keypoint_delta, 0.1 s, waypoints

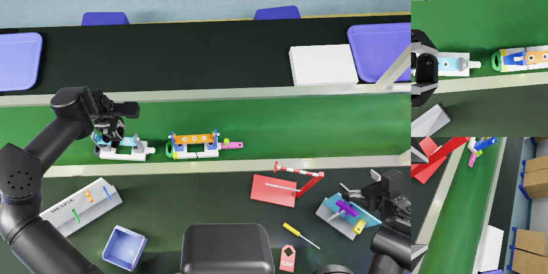R 452 1000 274, -33 57 75, 92 1 39, 107. L -321 1036 450, 16 99 -5, -5 -4 -100, 45. Camera 1252, -2 92 38, 100 2 0

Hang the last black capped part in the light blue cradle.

L500506500502501545498498456
